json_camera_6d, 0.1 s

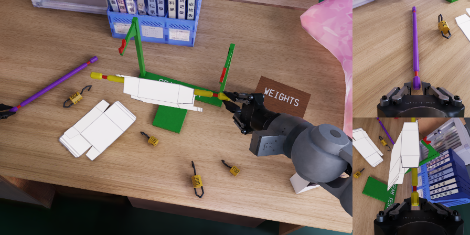R 113 -48 914, -47 -39 79, 12 -92 -38, 15. L -524 -24 1256, 55 -12 83, 61 73 -30, 22. Camera 1163, 0 -39 -92
{"right": {"position": [0.113, -0.048, 0.914], "rotation": [-0.876, 0.080, -0.475, 0.124, -0.916, -0.382], "gripper": 0.015}, "left": {"position": [-0.524, -0.024, 1.256], "rotation": [0.569, -0.674, -0.471, 0.613, 0.730, -0.304], "gripper": 0.022}}

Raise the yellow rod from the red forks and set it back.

{"right": {"position": [0.125, -0.050, 0.914], "rotation": [-0.862, 0.121, -0.493, 0.088, -0.921, -0.380], "gripper": 0.000}, "left": {"position": [-0.524, -0.024, 1.256], "rotation": [0.570, -0.674, -0.470, 0.612, 0.730, -0.304], "gripper": 0.021}}
